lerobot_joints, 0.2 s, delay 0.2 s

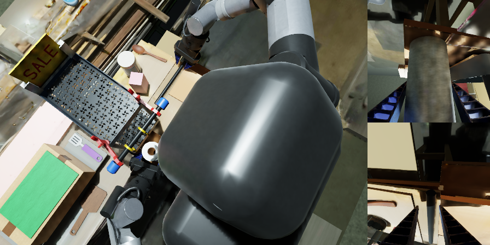R joints -49 -73 82 -76 -118 31 -6, 353 -355 13, 18 23 -96, -98 4 -17, 39. L joints -1 43 -33 -109 71 43 -32, 239 56 47, 17 -69 -71, 97 25 -2, 76. Camera 113 25 950, 10 -16 -98, -86 -51 0
{"right_j1.pos": -49.1, "right_j2.pos": -72.6, "right_j3.pos": 82.3, "right_j4.pos": -75.6, "right_j5.pos": -117.5, "right_j6.pos": 30.8, "right_j7.pos": -6.4, "right_grip.pos": 38, "left_j1.pos": -0.6, "left_j2.pos": 43.4, "left_j3.pos": -33.3, "left_j4.pos": -109.3, "left_j5.pos": 71.1, "left_j6.pos": 43.4, "left_j7.pos": -31.6, "left_grip.pos": 73}

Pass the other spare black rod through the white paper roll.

{"right_j1.pos": -49.0, "right_j2.pos": -72.5, "right_j3.pos": 82.0, "right_j4.pos": -75.2, "right_j5.pos": -117.9, "right_j6.pos": 31.3, "right_j7.pos": -7.0, "right_grip.pos": 38, "left_j1.pos": -0.6, "left_j2.pos": 43.4, "left_j3.pos": -33.3, "left_j4.pos": -109.3, "left_j5.pos": 71.1, "left_j6.pos": 43.4, "left_j7.pos": -31.6, "left_grip.pos": 34}
